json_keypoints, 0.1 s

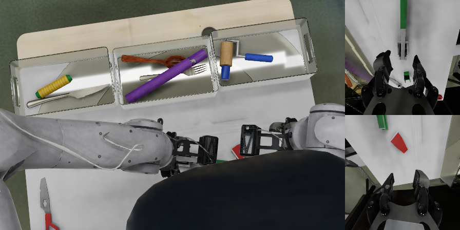R 238 -232 116, 4 13 -99, 97 -25 1, 52. L 243 13 68, -7 -29 -96, -97 25 0, 55. Camera 187 34 1117, 16 -2 -99, -15 -99 0
{"right": {"points": [232.9, -248.5, 234.7, 202.9, -223.2, 115.7, 272.7, -241.6, 116.0]}, "left": {"points": [251.0, 47.5, 183.0, 206.2, 22.4, 68.2, 279.2, 3.9, 68.5]}}

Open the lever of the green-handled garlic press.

{"right": {"points": [232.9, -248.2, 234.7, 203.1, -223.0, 115.6, 272.6, -241.3, 116.1]}, "left": {"points": [251.2, 42.2, 179.3, 204.9, 16.1, 65.3, 278.2, -3.2, 65.2]}}
